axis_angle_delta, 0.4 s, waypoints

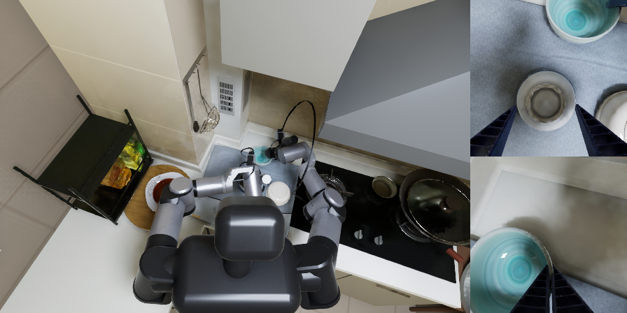R 610 -200 44, 53 19 -83, 5 -98 -19, 5. L 454 -76 78, 49 -5 -87, -8 -100 1, 77. Camera -93 18 1225, 51 -2 -86, -1 -100 2

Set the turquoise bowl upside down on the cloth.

right position: -0.2 0.1 1.2; rotation: -0.61 -0.49 0.63 0.1; gripper: 0.0
left position: -1.7 1.2 5.7; rotation: -0.92 0.38 0.11 19.6; gripper: 7.7
